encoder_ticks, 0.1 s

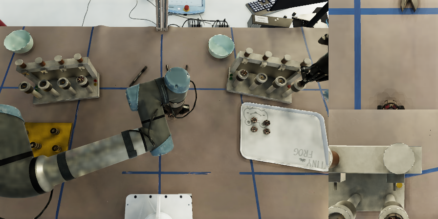R joints 69 -81 93 -82 130 41, 554 -601 150, 0 0 -100, -22 -98 0, 0. L joints -27 -152 -64 -97 -108 -70, 453 -59 37, 0 1 -100, -1 -100 -1, 25. Camera 186 -21 802, 35 0 -93, 0 -100 0
2834,1126,3110,1114,3531,2519,0,1740,320,1319,945,816,1249,25

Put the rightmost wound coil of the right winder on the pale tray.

2834,1126,3110,1114,3531,2519,0,1745,314,1350,917,821,1245,4
